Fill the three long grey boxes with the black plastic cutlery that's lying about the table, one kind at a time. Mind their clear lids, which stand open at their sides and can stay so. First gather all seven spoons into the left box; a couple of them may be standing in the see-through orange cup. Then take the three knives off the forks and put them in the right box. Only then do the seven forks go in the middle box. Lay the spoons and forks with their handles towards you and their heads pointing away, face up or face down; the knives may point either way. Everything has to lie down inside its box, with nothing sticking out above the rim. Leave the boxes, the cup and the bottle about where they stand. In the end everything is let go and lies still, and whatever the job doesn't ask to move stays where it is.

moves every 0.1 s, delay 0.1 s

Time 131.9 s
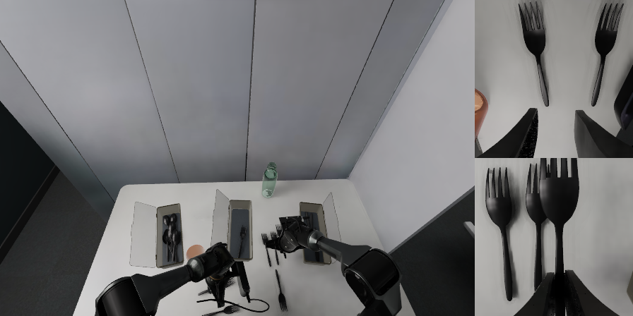C547 R553729345499598518600500508007 L486719308486599496530500405026

hold
hold
hold
R490497507500500501494 L500508501
R481494515500500503494 L500516502500499501500
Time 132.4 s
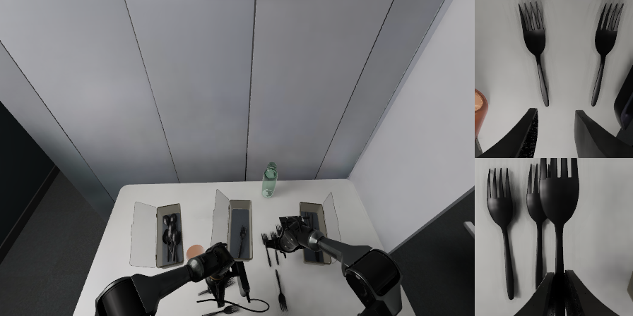C547 R552728345498598518600500507007 L486719308486599496530500405026

R461489529499499505494 L499530504499498502500
R447488537498499507494 L498542506499497503500
R434487542497498509494 L497541506499497503500
R428488542496498510494 L497534506500497502500
